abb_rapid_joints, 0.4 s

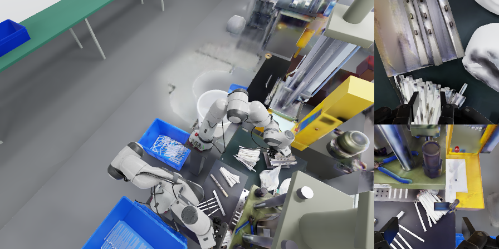R joints -3 -64 -7 -162 -3 126 -9, 348 -333 461, 48 0 -88, 2 -100 1, 88. L joints 6 10 8 -133 -3 144 -1, 512 407 188, 3 -1 -100, 29 -96 2, 33. Camera 191 -369 1555, -26 43 -87, 86 51 0
T_ROB_R: MoveAbsJ [-3.3,-64.3,-7.2,-162.2,-2.9,126.3,-9.1], vmax, fine, tool0;
T_ROB_R: g_MoveTo 88.3;
T_ROB_L: MoveAbsJ [6.2,10.0,7.5,-133.0,-3.4,144.2,-1.2], vmax, fine, tool0;
T_ROB_L: g_MoveTo 33.3;

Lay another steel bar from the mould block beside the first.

T_ROB_L: MoveAbsJ [5.1,24.2,8.2,-113.1,-4.6,136.9,-14.6], vmax, fine, tool0;
T_ROB_L: g_MoveTo 33.0;
